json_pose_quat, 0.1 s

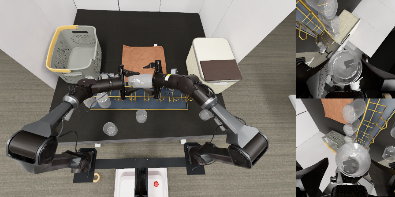R 331 -31 322, 49 63 -60, -80 5 -60, 91. L 328 13 308, 28 -93 -25, 61 -2 79, 66. Camera 0 0 850, 40 -6 -92, -5 -100 4
{"right": {"position": [0.331, -0.031, 0.322], "rotation": [0.445, -0.691, 0.570, 0.016], "gripper": 0.091}, "left": {"position": [0.328, 0.013, 0.308], "rotation": [0.606, 0.709, 0.347, -0.098], "gripper": 0.066}}

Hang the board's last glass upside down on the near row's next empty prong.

{"right": {"position": [0.328, -0.032, 0.315], "rotation": [0.435, -0.696, 0.570, 0.018], "gripper": 0.092}, "left": {"position": [0.327, 0.013, 0.315], "rotation": [0.614, 0.706, 0.340, -0.096], "gripper": 0.056}}
